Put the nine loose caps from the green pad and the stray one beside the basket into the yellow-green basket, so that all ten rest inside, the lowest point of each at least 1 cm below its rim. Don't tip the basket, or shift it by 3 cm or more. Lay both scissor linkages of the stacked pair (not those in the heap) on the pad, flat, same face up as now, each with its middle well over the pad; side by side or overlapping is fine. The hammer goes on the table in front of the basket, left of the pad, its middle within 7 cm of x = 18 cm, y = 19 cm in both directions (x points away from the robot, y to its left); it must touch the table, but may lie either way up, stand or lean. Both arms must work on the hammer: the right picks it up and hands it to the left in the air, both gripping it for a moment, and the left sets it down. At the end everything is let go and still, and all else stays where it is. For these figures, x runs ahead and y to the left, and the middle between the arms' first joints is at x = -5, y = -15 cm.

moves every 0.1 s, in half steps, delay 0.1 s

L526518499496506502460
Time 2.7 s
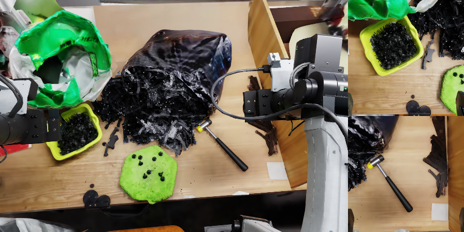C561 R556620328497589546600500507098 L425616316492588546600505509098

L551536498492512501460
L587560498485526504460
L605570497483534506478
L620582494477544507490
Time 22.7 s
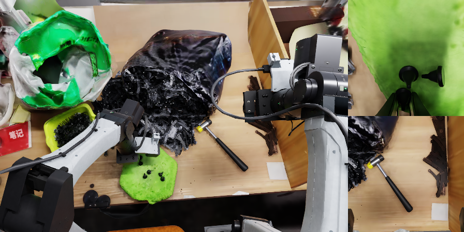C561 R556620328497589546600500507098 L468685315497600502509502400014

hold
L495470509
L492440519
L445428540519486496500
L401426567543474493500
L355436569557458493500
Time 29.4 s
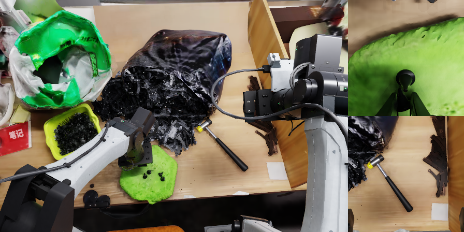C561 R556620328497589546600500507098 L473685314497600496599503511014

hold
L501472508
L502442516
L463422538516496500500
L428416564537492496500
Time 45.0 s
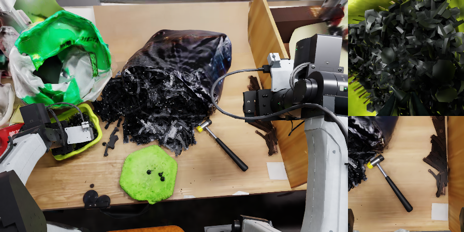C561 R556620328497589546600500507098 L413682334492588547522548415013

L500494504
hold
hold
hold
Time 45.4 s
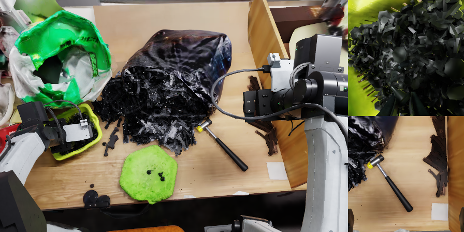C561 R556620328497589546600500507098 L413681335493587549522549416013

L504476498500500500524
L510450497500500500524
L553442482504500502512
L593440467508500503500
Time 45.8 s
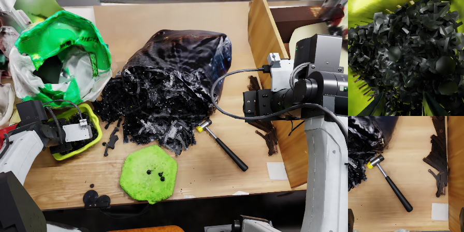C561 R556620328497589546600500507098 L414679333495589546523546414036

L630458445496482500500
L643490421477460491500
L631508419465436488500
L612508425461418487500
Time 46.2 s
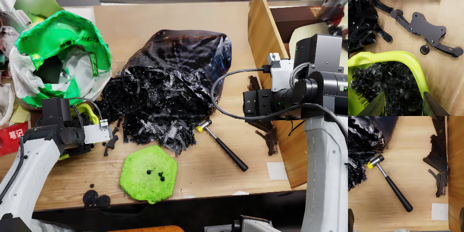C561 R556620328497589546600500507098 L437671325497591540526540412036

L600498438463406487500
L598488456469402490500
L613492451469404490500
L627494447469408488500
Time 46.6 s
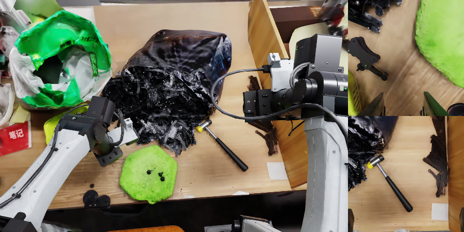C561 R556620328497589546600500507098 L457671314493599511559513420036

L630508445483430492500
L632522445493450495500
L590550455496468498500
L552576470498476500500
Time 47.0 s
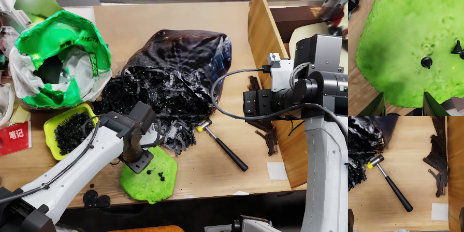C561 R556620328497589546600500507098 L478672307496600500578503438036

L511584475495482505500
L495578473493490507500
L492550479495496507500
L492528481497498506500
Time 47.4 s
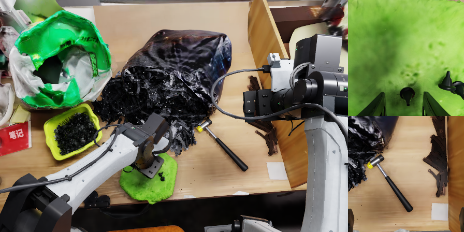C561 R556620328497589546600500507098 L483682307497600500583502445036

L494516483
L494514483
L494514483
L494514485
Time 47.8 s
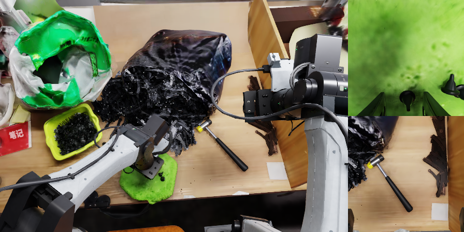C561 R556620328497589546600500507098 L483684306497600499584502445036

L495510489
L497504496
hold
hold
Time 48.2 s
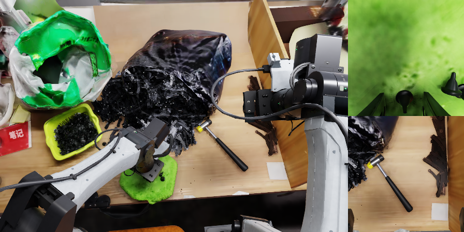C561 R556620328497589546600500507098 L482685305496600498584502445036

hold
hold
hold
hold
L498500498500500502476
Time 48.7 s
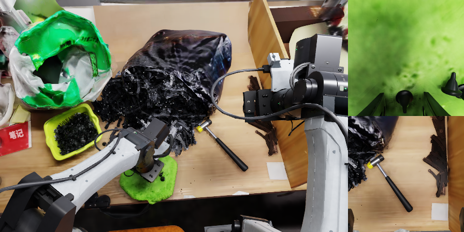C561 R556620328497589546600500507098 L482685305496600499584503445036

L498500498498500502476
L498500500498500500489
hold
hold
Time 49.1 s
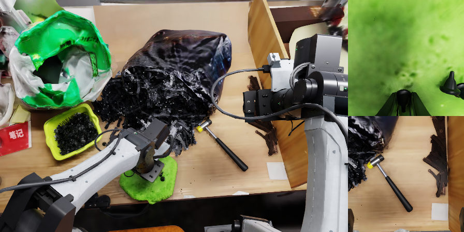C561 R556620328497589546600500507098 L483685304496600499583503445014

hold
L502474516
L506446531
L467434556515488494500
L422432577532474488500
L377444570544456483500
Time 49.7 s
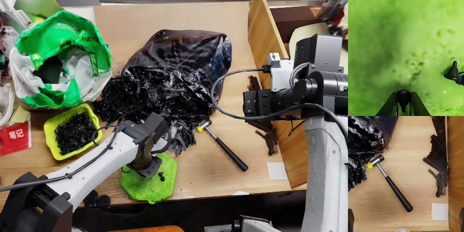C561 R556620328497589546600500507098 L478680307495600497586503449014

L360456558553448482500
L358470543552444484500
L363476536550442486500
L363476536548440484500
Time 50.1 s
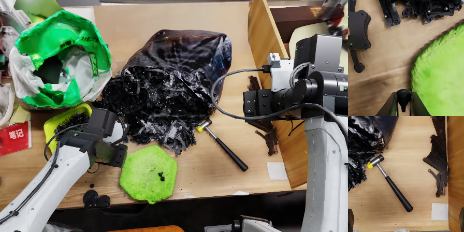C561 R556620328497589546600500507098 L454674317501597525598504482014

L363474536549440482500
L358474537545446481500
L356476537543452481500
L370494539528472485500
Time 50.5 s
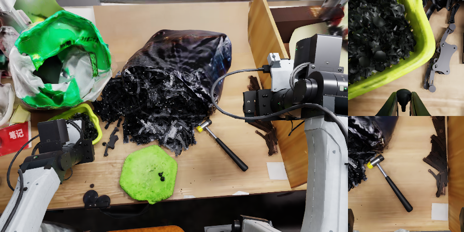C561 R556620328497589546600500507098 L430671323494588547599499515014

L387516539514492488500
L435540536505506493500
L468532548512512499500
L491506541514512502500
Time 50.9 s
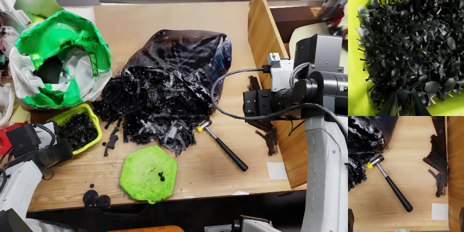C561 R556620328497589546600500507098 L409678327492585552594490531014

L497498522508508501500
L498490514508506501500
L498488514508506501500
L499490512506506501500
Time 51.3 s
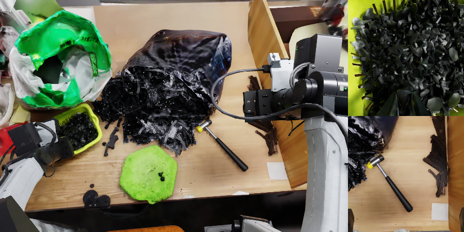C561 R556620328497589546600500507098 L408679329493584554595490529014

L499490510506504501500
L497490510506504501500
L495492507
L496494503
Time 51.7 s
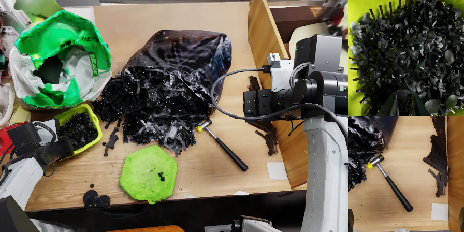C561 R556620328497589546600500507098 L408679330494583556596489527014

L498494504
L498496504
L498496504
L498496504
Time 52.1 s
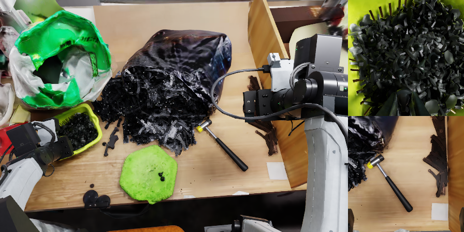C561 R556620328497589546600500507098 L408678330494582556596489526014

L498496502
L498496502
L498496502
L498496502
L498496502
L498496502
L498496502
L507472495500500502523
L514450486500500500523
L560442471502500502511
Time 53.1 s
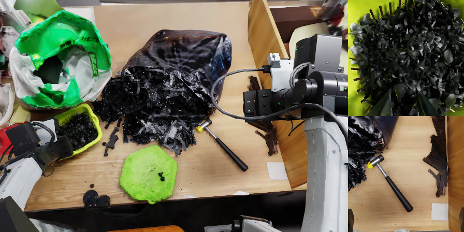C561 R556620328497589546600500507098 L409678329495583555596489526031

L601444464507500505500
L639474448492496501500
L652514428470490496500
L646530425448484496500
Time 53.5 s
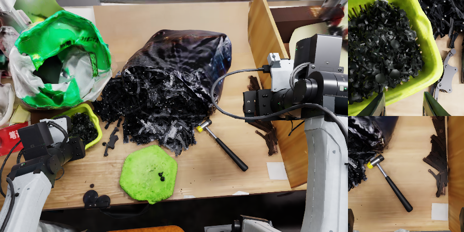C561 R556620328497589546600500507098 L428667325498583556598489519036

L636526426439478501500
L630506443439474505500
L630496455443472505500
L637500454449472504500
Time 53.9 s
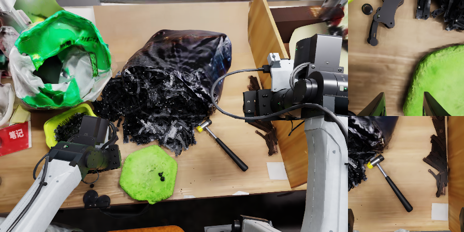C561 R556620328497589546600500507098 L455672312501598520598496519036

L643502453455474503500
L643508451474476501500
L641516449490480501500
L605540452496482502500
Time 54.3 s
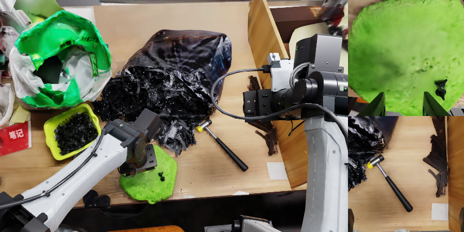C561 R556620328497589546600500507098 L480673306498600498597502523036

L571560464498482504500
L531568480498482504500
L501572476493488509500
L483554474493492511500
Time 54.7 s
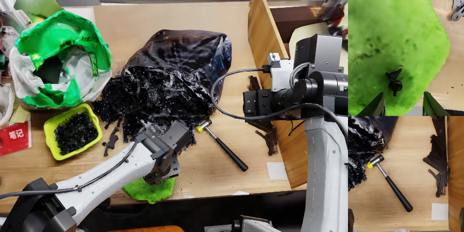C561 R556620328497589546600500507098 L493680303502600499596499529036

L483534476493496509500
L487520478495498507500
L489518478495498507500
L486518480497498508500
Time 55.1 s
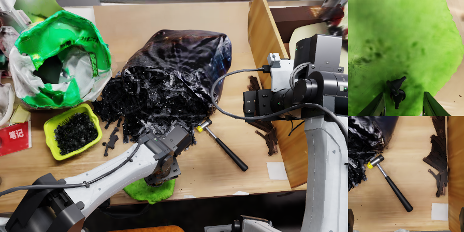C561 R556620328497589546600500507098 L493683303500600497595500531036

L486518480497498508500
L490514485497500506500
L495508491
L496504498
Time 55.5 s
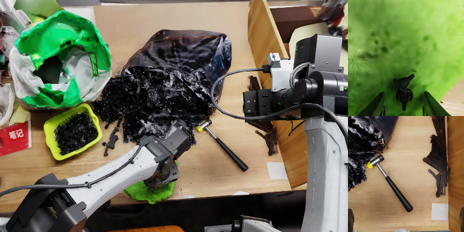C561 R556620328497589546600500507098 L492685300499600495595503531036

L496502500
L496502502
hold
L498502502502500502476
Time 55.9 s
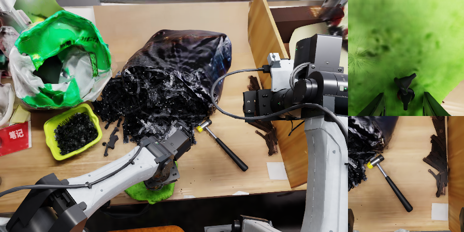C561 R556620328497589546600500507098 L492685300498600495595503531036

L498502502502500502476
L498502500500500502489
hold
hold
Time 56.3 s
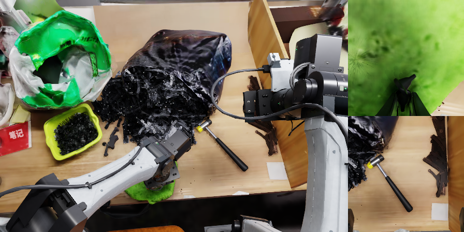C561 R556620328497589546600500507098 L492685300498600496595503531014

hold
L497472508
L494442517
L452430545512500499500
L416430574527502493500
